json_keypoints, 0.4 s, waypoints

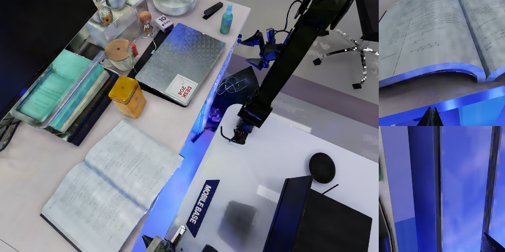R 116 -621 207, 85 -9 -52, -52 -3 -85, 87. L 123 152 239, 93 -9 -36, -15 -98 -14, 0. Camera 70 -10 823, 16 -31 -94, -89 -46 0
{"right": {"points": [14.0, -610.0, 269.7, 144.1, -619.2, 253.1, 87.9, -622.5, 161.7]}, "left": {"points": [11.6, 162.8, 282.7, 121.5, 142.3, 238.0, 124.5, 161.9, 240.8]}}

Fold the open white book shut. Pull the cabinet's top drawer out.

{"right": {"points": [11.7, -639.9, 209.8, 142.4, -637.1, 196.4, 88.7, -637.9, 103.3]}, "left": {"points": [13.0, 165.5, 283.5, 123.5, 145.6, 239.9, 126.5, 165.6, 243.3]}}
